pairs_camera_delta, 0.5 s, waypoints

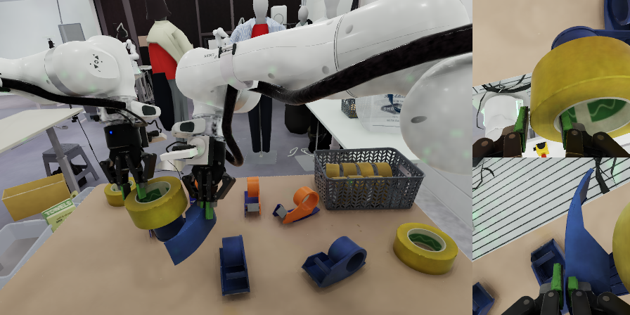R -68 125 588, -4 99 -11, -91 1 41, 4. L -237 87 601, 15 99 7, 96 -13 -26, 29. Camera 569, -7 -89 -45

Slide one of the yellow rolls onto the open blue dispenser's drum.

R: position x=+0 y=+0 z=+0 rotation rx=+0.1 ry=+0.1 rz=+0.4 grip=-4 | L: position x=+7 y=+29 z=+15 rotation rx=+0.2 ry=-0.3 rz=-0.1 grip=-29
